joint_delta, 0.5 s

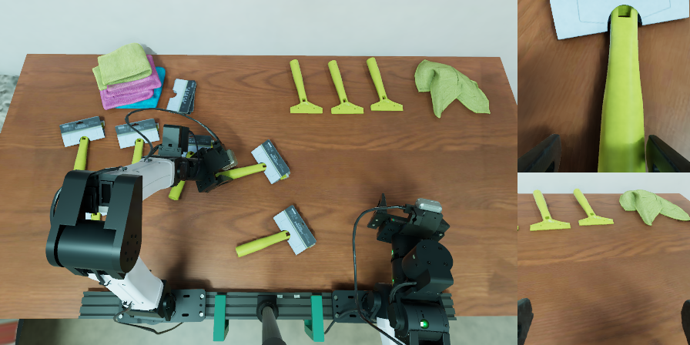R joints -3 2 7 -25 12 -1, 220 -299 161, 91 -26 -33, -25 -96 9, 95. L joints -6 109 48 -8 39 58, 343 118 27, 24 -64 -73, -94 -34 -1, 52. Camera 64 34 794, 34 -1 -94, 0 -100 1

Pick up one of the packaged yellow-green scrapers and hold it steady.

R426675594458372367491 L498502474511499498460
